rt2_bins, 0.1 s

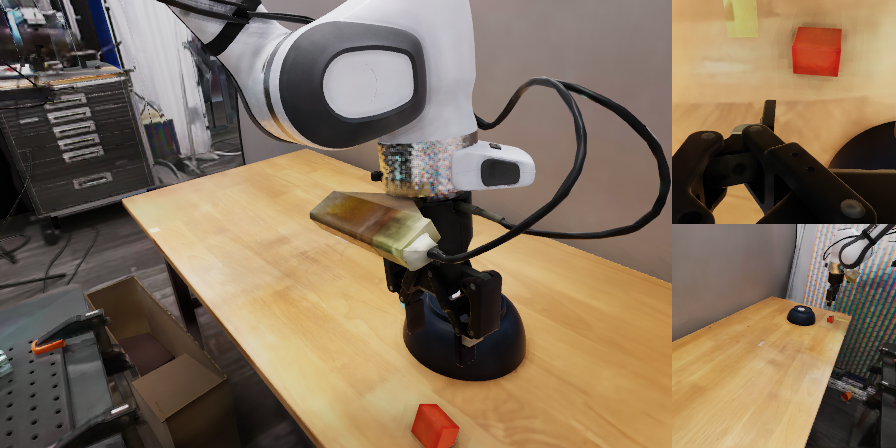R 532 -280 117, -2 -17 -99, 1 99 -17, 70. Camera 274 -529 443, 44 77 -46, 85 -52 -6

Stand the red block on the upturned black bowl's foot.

0 127 125 127 131 128 128 50
